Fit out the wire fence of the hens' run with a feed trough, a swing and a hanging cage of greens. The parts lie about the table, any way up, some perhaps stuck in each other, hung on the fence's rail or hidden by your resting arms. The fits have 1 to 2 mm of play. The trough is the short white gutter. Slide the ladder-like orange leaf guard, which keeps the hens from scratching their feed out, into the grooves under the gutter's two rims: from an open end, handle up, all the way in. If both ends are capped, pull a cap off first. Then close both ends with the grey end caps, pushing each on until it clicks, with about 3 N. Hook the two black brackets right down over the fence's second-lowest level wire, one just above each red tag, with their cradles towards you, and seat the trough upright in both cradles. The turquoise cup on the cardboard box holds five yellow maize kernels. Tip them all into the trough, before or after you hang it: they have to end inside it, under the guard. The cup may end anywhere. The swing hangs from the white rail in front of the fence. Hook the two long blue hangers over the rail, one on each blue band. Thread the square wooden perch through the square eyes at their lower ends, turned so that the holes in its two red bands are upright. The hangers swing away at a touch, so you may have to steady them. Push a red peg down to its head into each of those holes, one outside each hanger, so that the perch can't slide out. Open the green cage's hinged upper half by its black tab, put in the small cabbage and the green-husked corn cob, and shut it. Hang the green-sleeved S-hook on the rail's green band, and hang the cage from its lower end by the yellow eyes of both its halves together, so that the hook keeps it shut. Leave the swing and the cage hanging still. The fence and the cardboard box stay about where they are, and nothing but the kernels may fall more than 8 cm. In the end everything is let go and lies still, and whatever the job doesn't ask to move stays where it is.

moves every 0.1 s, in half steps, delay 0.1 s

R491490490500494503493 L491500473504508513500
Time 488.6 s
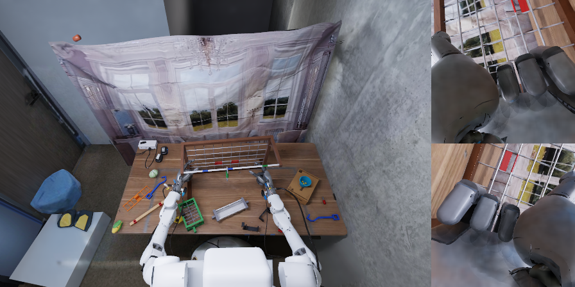C551 R550797436411503545457464417095e595771295 L458788436594497533472543586094e420768297

R480478478498490507493 L484498444506514527500
R476472474498488507491 L473500430507516534500
R474474472498486507494 L475500428507518534500
R477474472498486507492 L476502427507520534500
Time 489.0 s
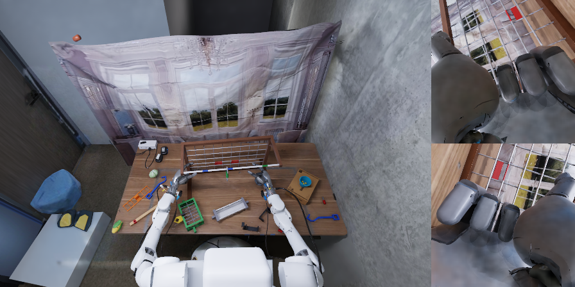C551 R545792433408499538465462414083e597771293 L455788426596513524473535590094e412765291

R477474472498486507494 L476500427508518536500
R476474471498486507491 L475500428508518536500
R476474471498488507494 L477500428507518534500
R477474472497488508492 L476500430507518534500
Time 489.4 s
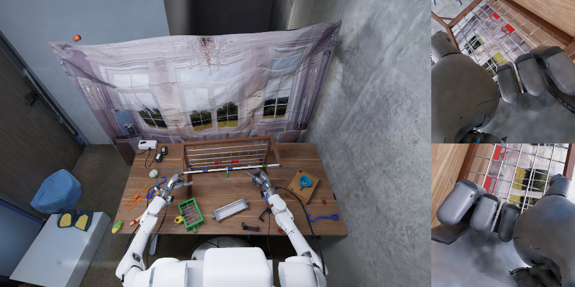C551 R540787427404494529476459412070e600770291 L451788412593535513478523595094e401757283

R474474472497486508494 L476500427507520534500
R476474474498486507492 L476500427507518534500
R477472472500488508494 L477500428507518534500
R477474472500488508492 L479500427507518534500
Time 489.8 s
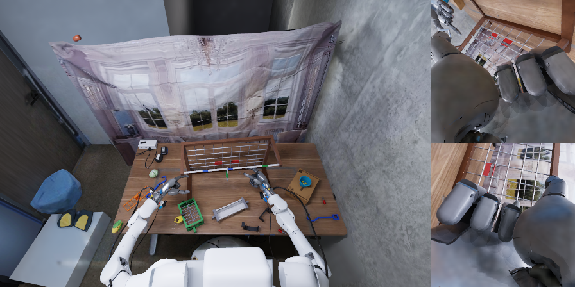C551 R535781422403489520486457411058e602769289 L447787398583556504487513598094e392746277

R474476472498486507494 L477500428507518534500
R476474474498486507492 L479502427507520534500
R476472474498486507494 L479502427506520536500e482444460
R487484482498492504500 L488502454503510521500e497486465
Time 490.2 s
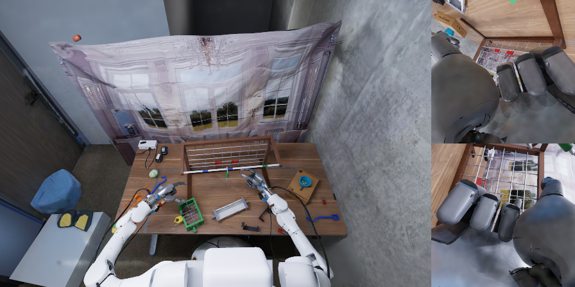C551 R530776416402484511498455411045e604768288 L442787384567574497498505600094e385733271

R489486485498494504494 L487496463504508516500
R487486482498492504494 L486500456503510519500
R484484482498492504500 L486498456505510520500e503502459
R492490491 L493498471502506511500e508520468
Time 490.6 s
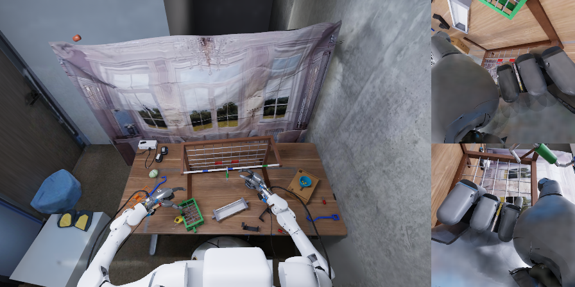C551 R527773413402481506504454411037e605767287 L440787375555584495505503600094e384729265

R493492493500496503493 L494492484503502506500
R493492490500496503493 L492494483502504509500
R495492491500496503500 L494498479502506509500
R493494493 L497500481502506509500e505510482
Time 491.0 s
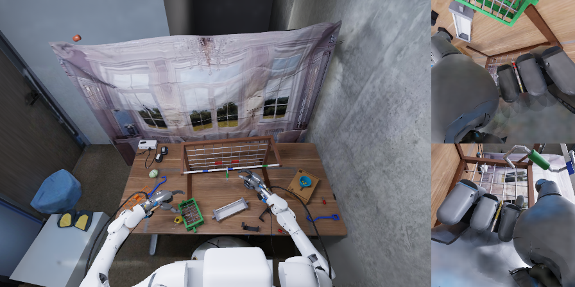C551 R525771411402479503507454411030e605767287 L438787371549587495509501600094e385730260

R495496494500496500500 L496500484501504507500e505512482
R495496494 L496494487503502506500
R496494496499498501500 L495494488503502506500
R495492494500498503500 L495498486501504507500
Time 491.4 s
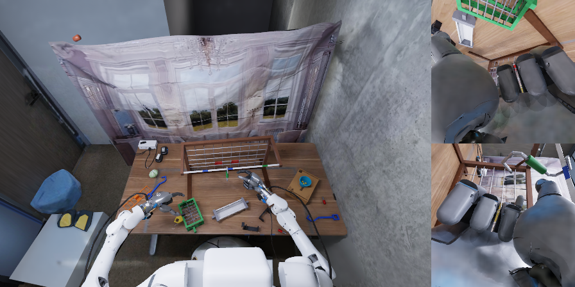C551 R524770410402478501510454412030e605767287 L437787367544590494512501599094e386731257

R497496497 L498500491
L500500494
L500500497
hold
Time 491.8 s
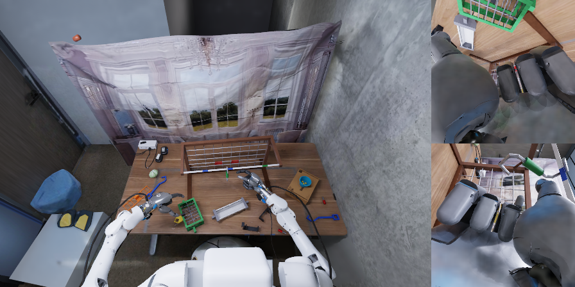C551 R524770409403477500510454412030e605767287 L437787366541591494513501599094e386731256

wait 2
R472494499499504499500
R441486498497508500500
R434484490
R444488492500502500500
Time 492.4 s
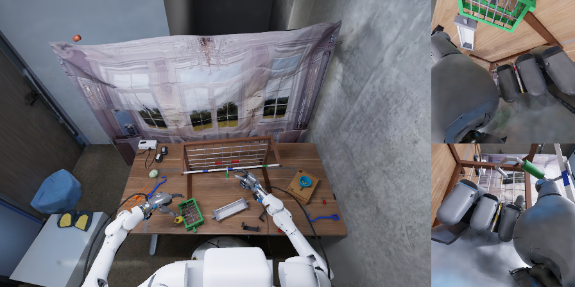C551 R518768410403477504507453412030e603769287 L437787366541591494513501599094e386731256

R450488499
R458484498
R467488500
R480492502
